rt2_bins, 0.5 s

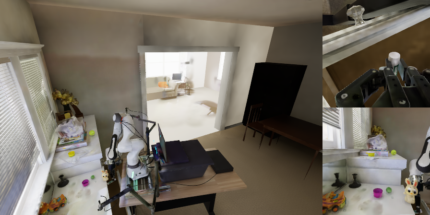R 223 -57 -312, -10 51 -85, 6 86 51, 18. Camera -70 1235 1011, -16 -91 -37, -98 18 0

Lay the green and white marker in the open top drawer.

0 121 152 107 140 138 133 255
